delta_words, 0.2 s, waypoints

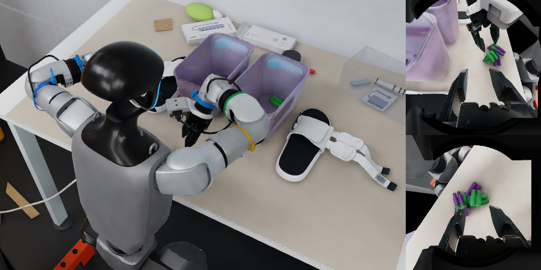R -43 860 777, -43 87 -23, -17 17 97, 45. L -121 813 864, 73 58 -37, -44 -2 -90, 41. Camera 929, 0 74 68, 100 0 0

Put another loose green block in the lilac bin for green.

R left 4 down 9 near 7 tipnear 1 ccw 2 close 1 L left 6 down 3 away 1 tipright 1 open 1
